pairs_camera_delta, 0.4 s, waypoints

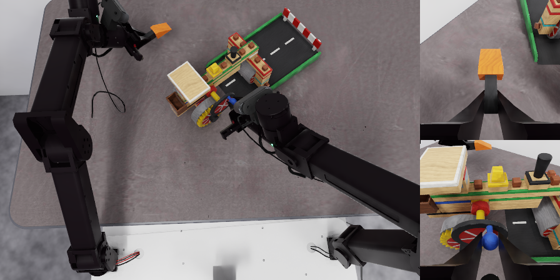R 60 -96 690, -50 -50 71, 81 -57 17, 19. L -185 -292 773, 62 -25 74, 60 77 -24, 14. Camera 765, 0 -30 -95

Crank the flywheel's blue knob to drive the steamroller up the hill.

R: position x=-20 y=+15 z=-5 rotation rx=+0.4 ry=+0.1 rz=+0.6 grip=-19 | L: position x=+0 y=+0 z=+0 rotation rx=+0.0 ry=+0.0 rz=+0.0 grip=-14
